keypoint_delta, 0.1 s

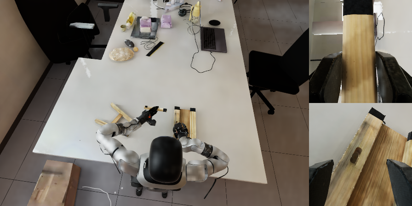R 169 953 417, -8 53 85, 90 -32 29, 48. L 40 900 502, 77 2 64, -2 100 0, 26. Camera 1057, 2 86 52, 100 -3 0

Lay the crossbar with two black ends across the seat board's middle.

R508496500499495503479480511 L500500500500474501499526500
